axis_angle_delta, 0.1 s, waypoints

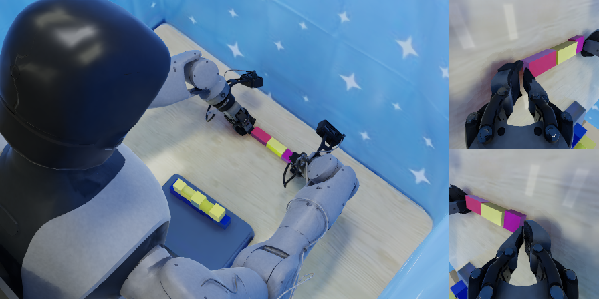R 546 -84 17, 27 58 -77, 23 -81 -54, 0. L 537 76 13, 23 -57 -79, -12 -82 56, 0. Camera -100 -433 1369, 35 33 -88, 69 -72 0

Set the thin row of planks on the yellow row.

right position: -0.1 1.2 0.2; rotation: 0.09 0.38 0.92 0.2
left position: 0.1 -1.0 0.2; rotation: 0.71 0.10 0.70 0.1
